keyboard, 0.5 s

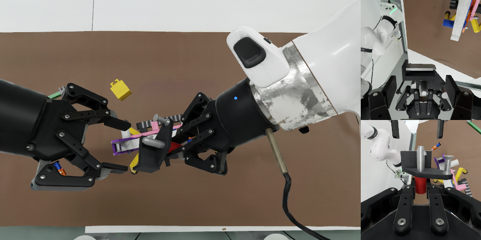R -8 323 -12, -69 63 -36, -8 43 90, 21. L -87 291 -9, 73 64 -25, -7 43 90, 70. Camera 748, 0 99 11, 100 0 0

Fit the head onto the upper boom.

R> x20 L> d16 f13 s5 x1
